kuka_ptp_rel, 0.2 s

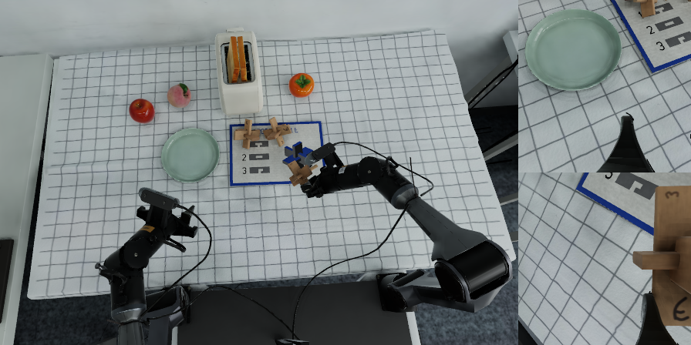R joints 21 89 -54 40 44 -31, 277 -83 117, 12 52 -84, 51 -76 -40, 28. L joints 12 46 -31 -36 47 52, 223 248 180, 60 -29 -74, -40 -91 3, 44. Camera 42 58 974, 31 -1 -95, -6 -100 -1

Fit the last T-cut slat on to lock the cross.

R: PTP_REL {A1 -0.56, A2 2.68, A3 -1.68, A4 -9.25, A5 -3.62, A6 -0.92}
R: GRIP(0.0)
L: PTP_REL {A1 12.37, A2 -3.16, A3 4.69, A4 -1.72, A5 -0.35, A6 2.22}
L: GRIP(45.6)
